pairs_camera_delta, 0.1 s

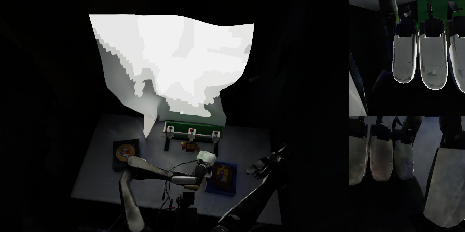R 424 323 1226, -98 0 18, -16 -48 -86, 24, tips 44 97 69, 47 47 75, 26 76 7, 41 75 -7, 54 72 -21. L 199 301 1197, 70 53 48, 25 -81 53, 39, tips 45 -103 69, 44 -38 72, 25 -71 7, 30 -78 -17, 50 -69 -22. Camera 1288, -2 -56 -83

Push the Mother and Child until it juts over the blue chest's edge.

R: position x=-1 y=-2 z=+0 rotation rx=+0.3 ry=-0.1 rz=+0.2 grip=+7 thumb thumb_x=+0 thumb_y=-1 thumb_z=+0 index index_x=+0 index_y=+1 index_z=+0 ring ring_x=+0 ring_y=+0 ring_z=+0 | L: position x=+1 y=+2 z=+2 rotation rx=-0.1 ry=+0.0 rz=+0.2 grip=+6 thumb thumb_x=+0 thumb_y=+1 thumb_z=+0 index index_x=+0 index_y=-1 index_z=+0 ring ring_x=+0 ring_y=+0 ring_z=+0 little little_x=+0 little_y=+0 little_z=+0
